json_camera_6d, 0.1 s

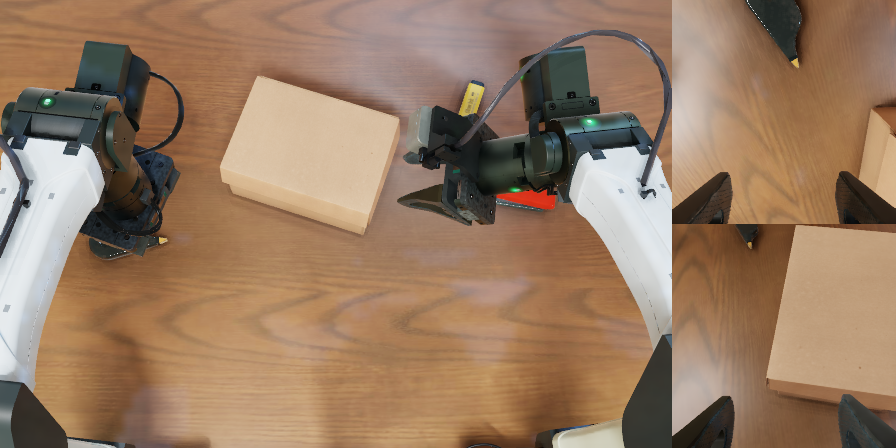R 85 -49 790, -79 9 61, 15 -93 33, 49. L -211 -5 783, -1 28 96, 34 -90 27, 49. Camera 914, 3 -32 -95
{"right": {"position": [0.085, -0.049, 0.790], "rotation": [-0.598, -0.354, -0.719, 0.149, -0.931, 0.334], "gripper": 0.049}, "left": {"position": [-0.211, -0.005, 0.783], "rotation": [-0.940, -0.329, 0.085, 0.340, -0.901, 0.272], "gripper": 0.049}}

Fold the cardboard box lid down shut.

{"done": true}
